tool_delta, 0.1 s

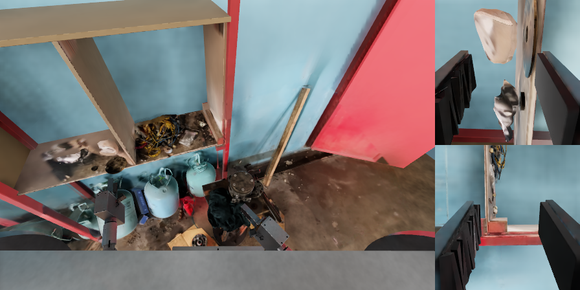R 104 699 251, -64 0 77, 0 -100 0, 32. L -478 730 381, -31 0 95, 0 100 0, 33. Base. Camera 929, 0 77 64, 100 0 0

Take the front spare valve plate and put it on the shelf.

done
